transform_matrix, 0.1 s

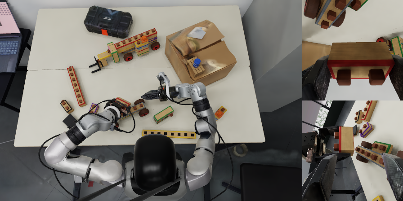R 330 30 170, 2 96 -28, 50 -25 -83, 57. L 299 132 152, 62 -25 -74, 46 89 8, 63. Camera 14 3 1034, 32 0 -95, -2 -100 -1
right matrix: 0.867 0.497 0.016 0.330 0.127 -0.251 0.960 0.030 0.481 -0.830 -0.281 0.170; gripper: 0.057
left matrix: -0.639 0.457 0.618 0.299 0.389 0.886 -0.253 0.132 -0.663 0.079 -0.744 0.152; gripper: 0.063

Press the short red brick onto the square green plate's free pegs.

right matrix: 0.870 0.493 0.000 0.325 0.131 -0.230 0.964 0.027 0.475 -0.839 -0.265 0.173; gripper: 0.058
left matrix: -0.743 0.328 0.584 0.301 0.274 0.944 -0.181 0.132 -0.611 0.025 -0.791 0.159; gripper: 0.023
